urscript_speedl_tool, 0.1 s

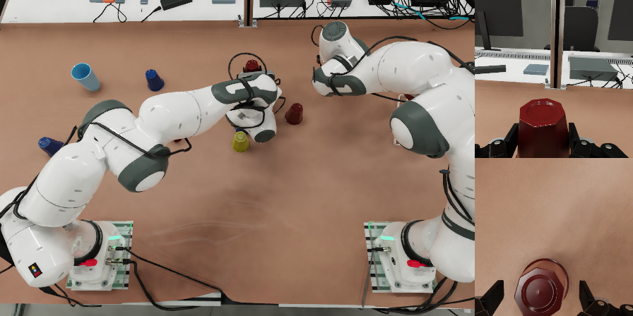R 370 1001 700, 28 94 20, 58 0 -81, 87. L 41 933 692, -9 29 95, 100 -1 10, 61. Camera 1048, -2 94 33, 100 2 0

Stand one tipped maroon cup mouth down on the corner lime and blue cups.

speedl(in_tool([0.000, 0.000, 0.000, 0.00, 0.00, 0.00]), a=5) # right
rq_move(1) # right
speedl(in_tool([0.000, 0.000, 0.000, 0.00, 0.00, 0.00]), a=5) # left
rq_move(195) # left
